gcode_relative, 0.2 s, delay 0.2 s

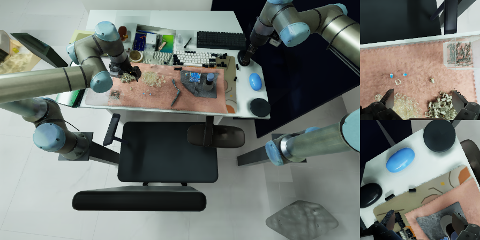R 409 -320 244, 0 1 -100, -86 51 0, 87. L 333 285 158, 0 0 -100, 18 98 0, 88. Camera -176 15 957, 33 0 -94, 1 -100 0

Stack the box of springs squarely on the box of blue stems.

T1 G91 G1 X0.0 Y0.0 Z0.0 A0.0 B0.0 C0.0 S87.6
T2 G91 G1 X-13.1 Y27.1 Z-10.7
